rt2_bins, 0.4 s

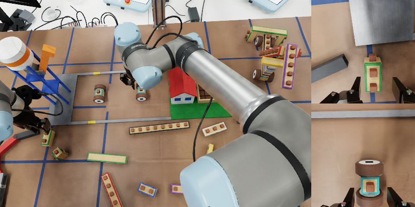R 612 86 75, 0 0 -100, 3 -100 0, 48. L 424 477 74, -13 -1 -99, -7 -100 2, 48. Camera 192 -19 828, 41 5 -91, 0 -100 -5

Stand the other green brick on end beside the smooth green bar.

0 128 128 128 128 128 128 114 130 129 126 131 134 131 117
